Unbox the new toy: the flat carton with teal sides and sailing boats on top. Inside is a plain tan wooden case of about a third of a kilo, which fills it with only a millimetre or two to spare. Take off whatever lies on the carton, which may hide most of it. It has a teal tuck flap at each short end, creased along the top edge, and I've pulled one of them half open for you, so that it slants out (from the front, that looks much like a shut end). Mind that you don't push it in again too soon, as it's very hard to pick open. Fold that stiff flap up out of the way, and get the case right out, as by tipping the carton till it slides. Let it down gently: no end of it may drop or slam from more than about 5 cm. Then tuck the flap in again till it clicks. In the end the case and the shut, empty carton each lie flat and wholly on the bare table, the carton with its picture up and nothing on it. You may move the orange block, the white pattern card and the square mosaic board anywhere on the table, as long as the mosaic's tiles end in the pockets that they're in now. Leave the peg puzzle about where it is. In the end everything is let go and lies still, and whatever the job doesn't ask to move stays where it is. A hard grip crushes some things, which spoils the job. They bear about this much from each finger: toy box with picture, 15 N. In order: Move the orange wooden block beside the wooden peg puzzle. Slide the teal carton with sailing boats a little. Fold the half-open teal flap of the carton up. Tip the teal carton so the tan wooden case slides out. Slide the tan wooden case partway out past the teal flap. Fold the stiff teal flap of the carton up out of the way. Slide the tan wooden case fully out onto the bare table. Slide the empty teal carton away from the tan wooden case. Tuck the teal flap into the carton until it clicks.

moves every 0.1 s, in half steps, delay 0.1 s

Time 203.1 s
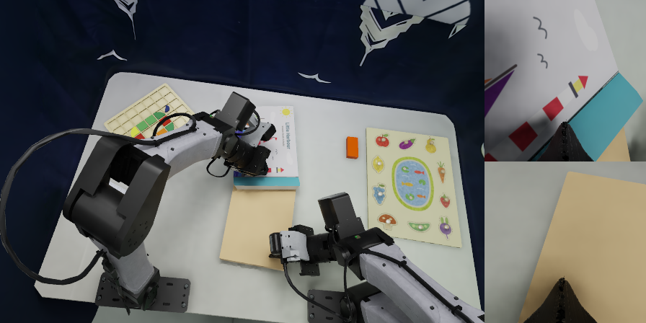C565 R519688277423564496494500600000 L518685327559581495571446455000

R534548479488504471500
R534548479488504471500
R534548479488504471500
R534548479488504471500 L490478489
R534548479488504471500 L481458478
R534548479488504471500 L466452460
R534548479488504471500 L458446443
R534548479488504471500 L448464426
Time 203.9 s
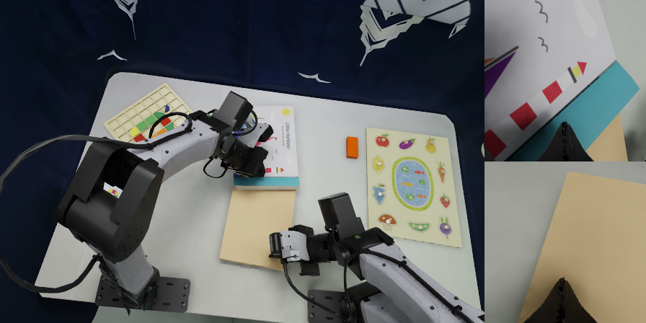C565 R519688277423564496494500600000 L515680324559581496571446455000

R534548479488504471500 L444488415
R534548479488504471500 L451514422
R534548479488504471500 L463524434
R534548479488504471500 L478530456
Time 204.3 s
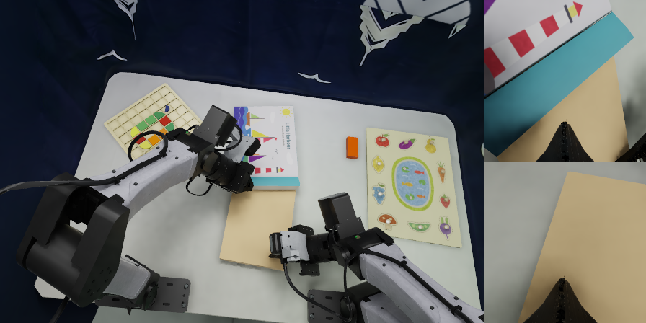C565 R519688277423564496494500600000 L507681312557582494572446457000

R534548479488504471500 L489530479503502496500
R534548479488504471500 L500522502507502493500
R534548479488504471500 L504518514509502493500
R534548479488504471500 L503516520507502493500
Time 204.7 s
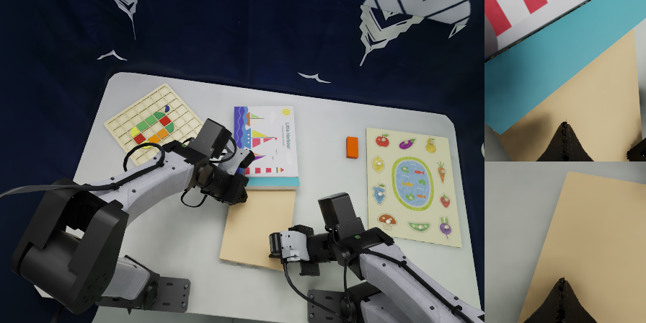C565 R519688277423564496494500600000 L505685311557582494572446457000

R534548479488504471500 L503514520505502495500
R534548479488504471500 L503508526507502493500
R534548479488504471500 L506500531507502493500
R534548479488504471500 L509492539509502493500
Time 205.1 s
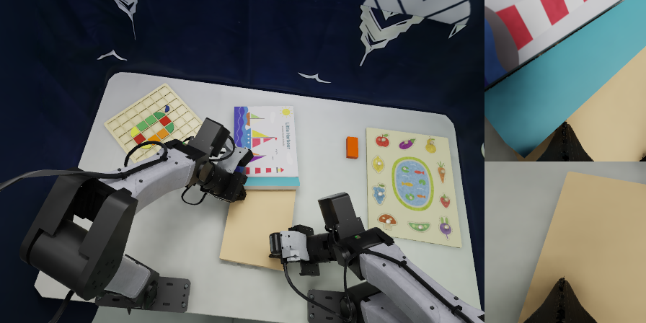C565 R519688277423564496494500600000 L504688313556582493573447458000

R534548479488504471500 L514488545509502493500
R534548479488504471500 L515488552509502493500
R534548479488504471500 L517488564513502492500
R534548479488504471500 L514490563517500494500
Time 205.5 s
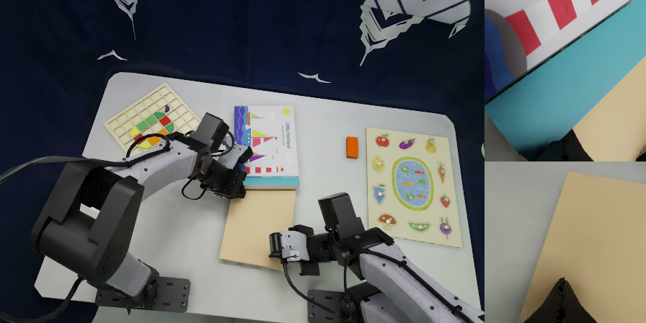C565 R519688277423564496494500600000 L505688314557581487572443460000

R534548479488504471500 L511492565522500495500
R535548477488504471500 L509496567524498495500
R535548477488504471500 L509494571524498495500
R533548477488504471500 L505496556520498497500
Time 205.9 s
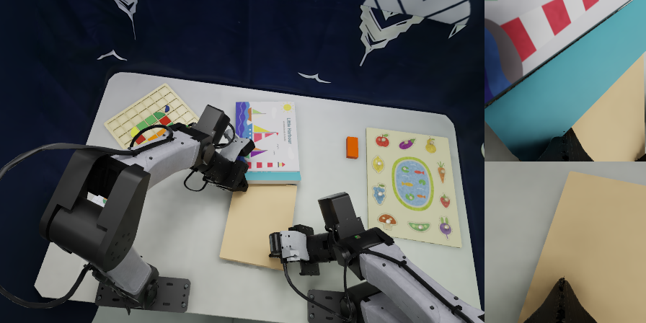C565 R519688277423564496494499600000 L506687320559580490571443459000

R533548477488504471500 L503498540514500500500
R533548477488504471500 L503500536512500500500
R533548477488504471500 L501500538510500501500
R533548477488504473500 L499502536510500501500
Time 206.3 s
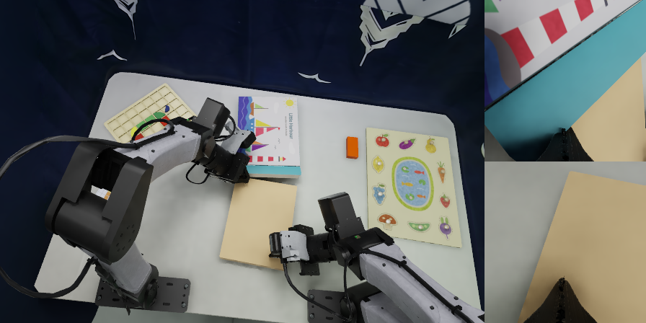C565 R519688277423564496494499600000 L507686323560580491570443457000

R533548477488504473500 L498502529510498501500
R533548477488504471500 L497504521508498503500
R533548477488504471500 L496504517508498503500
R533548477488504471500 L496504517508498503500
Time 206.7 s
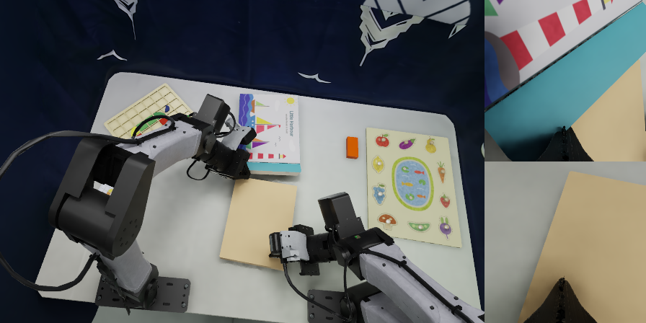C565 R519688277423564496494499600000 L507686325560580492570443457000

R533548477488504473500 L496504517508498503500
R533548477488504471500 L496504517508498503500
R533548477488504471500 L496504517508498503500
R533548477488504471500 L498504514506498501500
R533548477488504471500 L498502514506500501500
R533548477488504473500 L498502512506500501500
R533548477488504471500 L497502508
R533548477488504471500 L499502506
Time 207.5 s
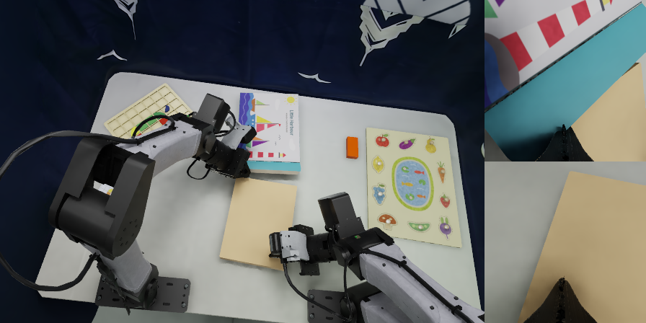C565 R519688277423564496494499600000 L507686326560580494570444455000

R533548477488504471500 L499502504
R533548477488504473500
R533548477488504473500
R524522487493504479500 L498492488498500500500
R516498496496504486500 L499482474496500501500
R525470505500506486500 L498462470498506500500
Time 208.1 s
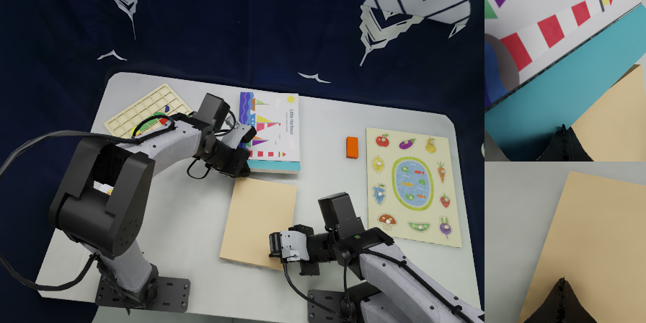C565 R520688277424565496494499600000 L507686327560580494570445455000

R534440516502506488500 L500440466500510500500
R544426530505504489500 L500428466504516497500
R555430533504502487500 L504420467507520493500
R557450517498498486500 L503428465505522493500
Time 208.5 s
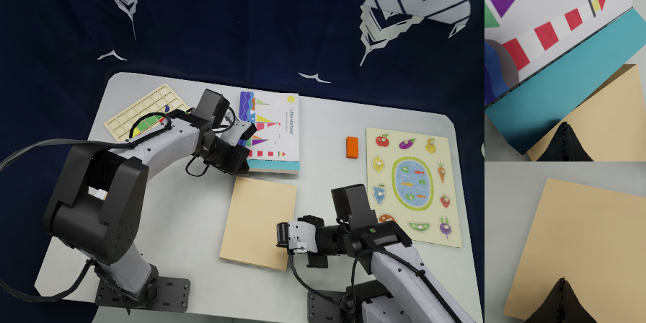C565 R525677284427568506501492600000 L507681328559581498569449449000

R555468521496494484500 L501444462503522494500
R555480531496492486500 L501456462501522494500
R554484543498492486500 L501462462503522492500
R553486553502492488500 L501462466503522492500
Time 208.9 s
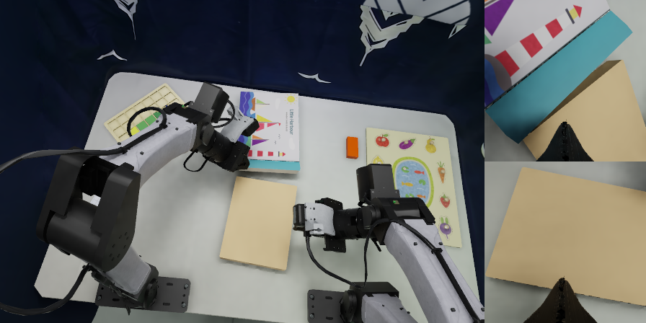C565 R534673292431572507503493600000 L506678328558581497565452441000

R552486556504492487500 L504462467505522489500
R554488559504494487500 L506462467505522489500
R539492537501494490500 L505464465503518490500
R539492539499494492500 L507462465502518488500
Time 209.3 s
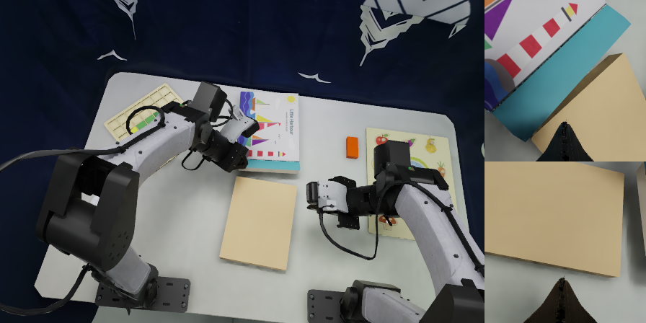C565 R542671303434575511503487599000 L505678329558581498560455433000

R542492543499496492500 L507462465502520488500
R550490560499498490500 L505462465502522488500
R538494541499498492500 L507464463500518488500
R530494544499498490500 L511464462502520486500
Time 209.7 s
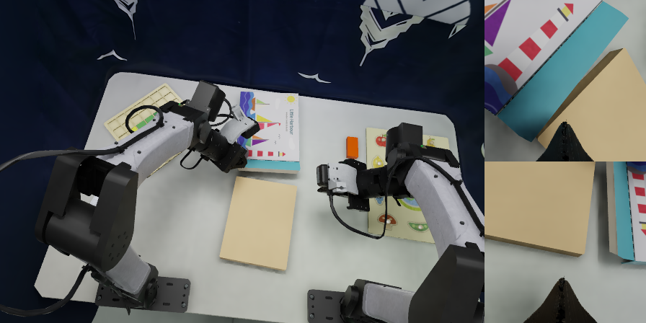C565 R548670313437576514503484599000 L505677329558581498555459427000

R529496551499498490500 L513462464504522485500
R533496568498500488500 L513462464506524485500
R522498578500502488500 L515464464508528483500
R513502581502504486500 L517464463510530483500
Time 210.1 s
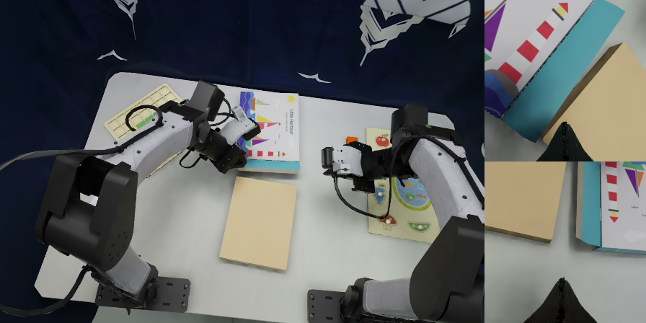C565 R551669322440579516502481598000 L504677329558581498549463421000

R504504588506506483500 L521464463510534483500
R501504568504504487500 L521464461506526483500
R500504575506506487500 L523464463506528481500
R501504585508508485500 L525464462508530481500
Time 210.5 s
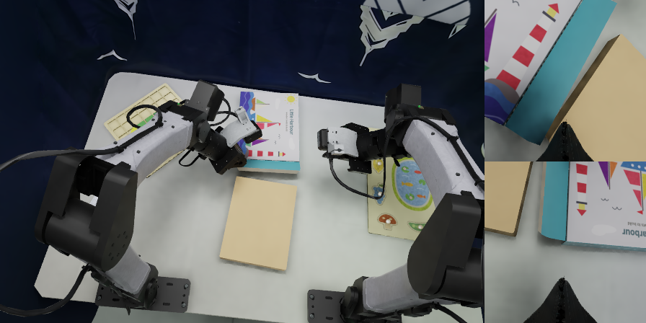C565 R551668332445581519502478598000 L505677329558581498540469414000

R495504601510508483500 L528466464509534479500
R499506581508508487500 L528466464506528481500
R499506583508510487500 L530466466508528481500
R499506587508510485500 L532468466508530481500
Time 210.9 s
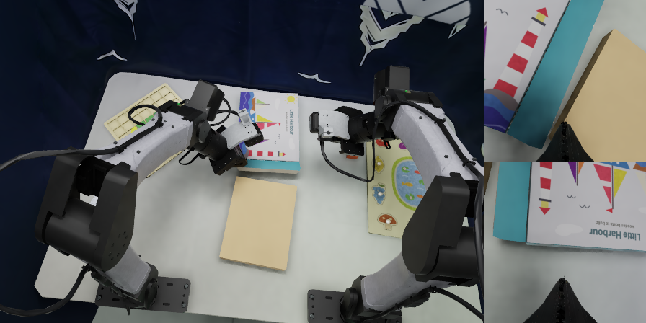C565 R549668343450583524503474597000 L505677329559581498531475408000

R494506606512510482500 L532468468511534478500
R495506583510508487500 L530470466505528479500
R488508578510508487500 L534472465505530479500
R480510581510510485500 L540474464506532481500
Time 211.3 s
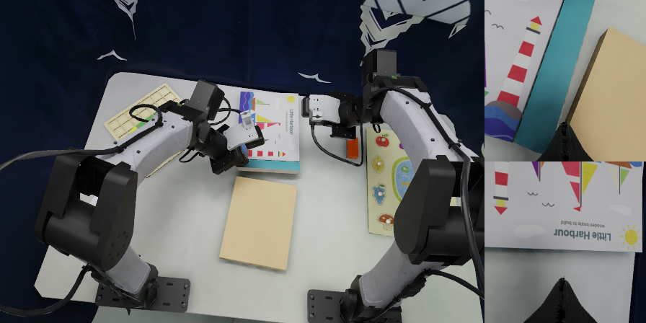C565 R547669354455585528503470595000 L506676330561579499521483404000

R470510597512510482500 L544476464508534481500
R458512596512510482500 L550480465508534481500
R454514593512512484500 L552482465506534481500
R449514589514512484500 L554484467506534481500
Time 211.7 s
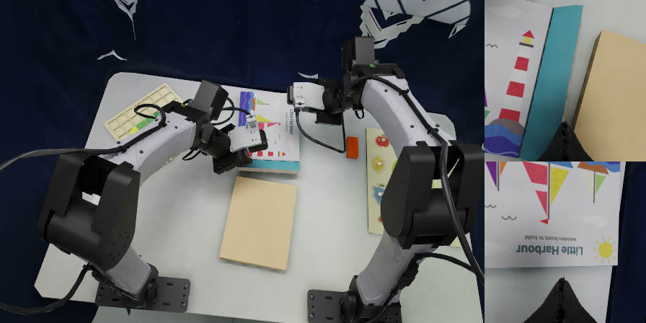C565 R539669365461586532502466594000 L509676330562579499509491401000

R467512569510512487500 L546480466502526482500
R467512571512512486500 L546480466502526482500
R464514577512512486500 L548482465502528482500
R455516589514512486500 L552486465502530482500
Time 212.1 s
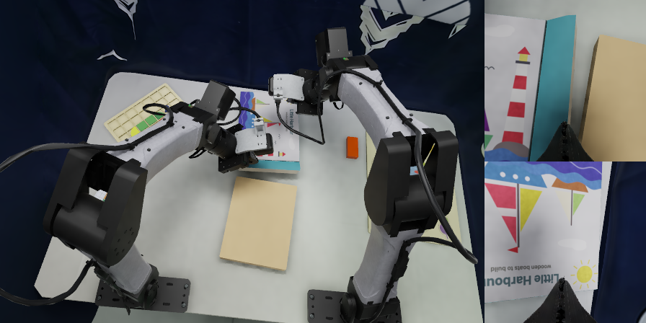C565 R532670373466587537503462592000 L513677331563578499500499400000

R455524587513510488500 L548490469500528482500
R470528579511510489500 L543490472498524482500
R485528573509510491500 L539488473496522484500
R495522557509510493500 L534486469494518485500
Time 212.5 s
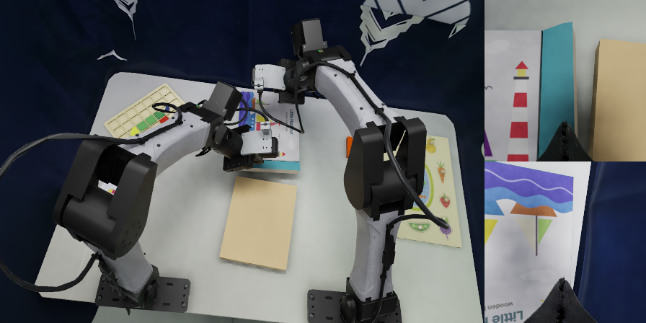C565 R525673383470586540502458591000 L516679332564577497492503400000

R500522548505508493500 L532486470492516485500
R502522542505506495500 L528488468490514485500
R500522542505504495500 L526490468488512485500
R502528534501504496500 L526488468488512485500
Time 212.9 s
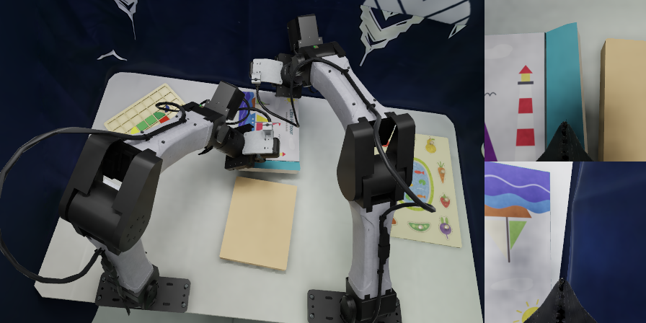C565 R524675387471586542503457590000 L517680333564577498490506401000

R504528534501504496500 L524486471488512485500
R506526533501504496500 L524486471486510486500
R508528529501504494500 L524486471486510486500
R507528525501504494500 L524484469486510486500
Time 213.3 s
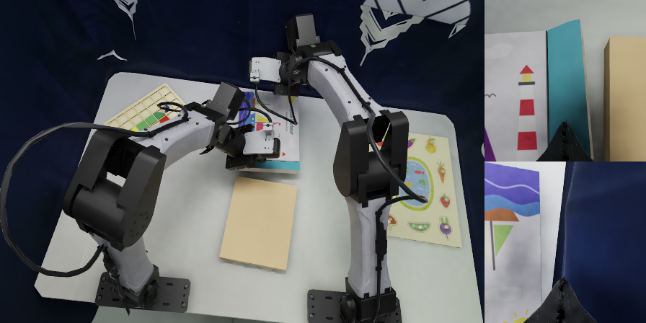C565 R524676390471585543504456590000 L517682334564577497489506401000

R507526519499504494500 L524482467486510486500
R508522517499504494500 L524480465486510486500
R508518517 L523478463486510486500
R508518513499504494500 L523478463486510486500
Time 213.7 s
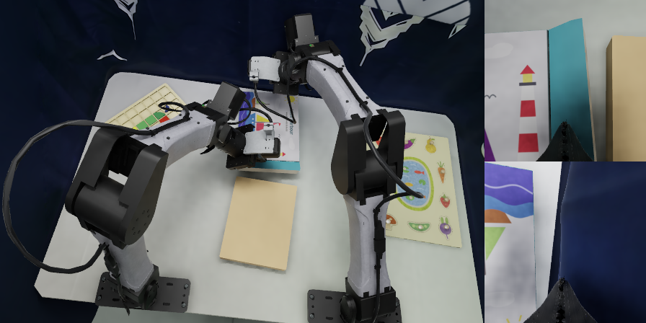C565 R523677392471585544504455589000 L518682334564576497489506401000

R510522511499502494500 L518480467488510487500
R509524509497502494500 L514484472489508491500
R509520507 L511486476491506493500
R504512503 L506492481494504497500
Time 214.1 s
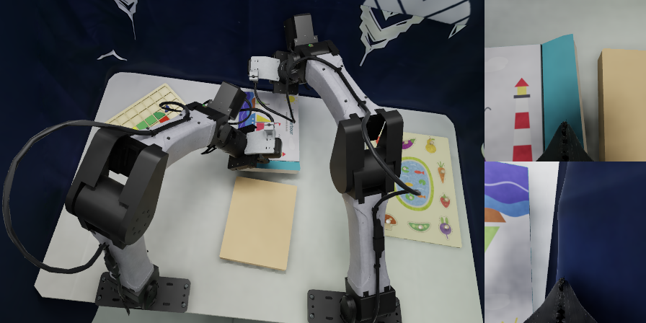C565 R524679393473586543504456590000 L520680332568573492486503401000

L500496488
L497498494
hold
hold
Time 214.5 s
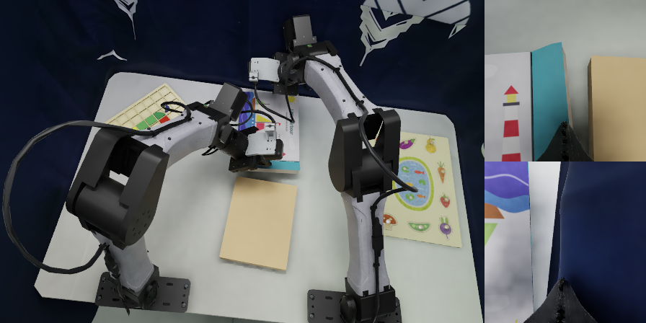C565 R524680393474586543504456590000 L520680330568572490485501401000

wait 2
R499514504 L498500502
R501528510502500500500 L499504504
R502540512 L499506504
R502550516 L499510504
